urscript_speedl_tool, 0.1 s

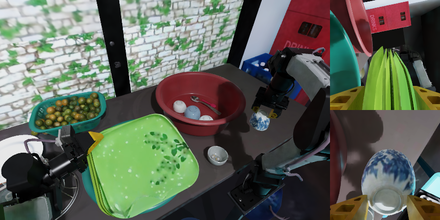R 381 461 497, 5 99 14, 82 4 -57, 38. L -187 413 319, 75 -6 66, 7 -99 -16, 47. Camera 651, 0 67 74, 100 0 0

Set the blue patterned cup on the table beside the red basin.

speedl(in_tool([-0.020, -0.002, 0.220, 0.00, 0.00, 0.00]), a=5) # right
rq_move(255) # right
speedl(in_tool([0.000, 0.000, 0.000, 0.00, 0.00, 0.00]), a=5) # left
rq_move(250) # left
